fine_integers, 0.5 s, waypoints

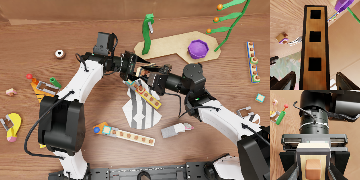R 351 2 232, 47 87 -14, 73 -30 61, 31. L 386 -13 184, -1 -91 -42, 74 -29 61, 50. Camera 44 46 888, 34 -2 -94, -6 -100 0
35084,204,23177,-14022,-16741,-18661,3112,38635,-1305,18376,18736,8206,-5339,4955

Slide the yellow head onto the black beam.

35037,120,23250,-14112,-16766,-18665,0,38721,192,20376,18795,8131,-5264,4972
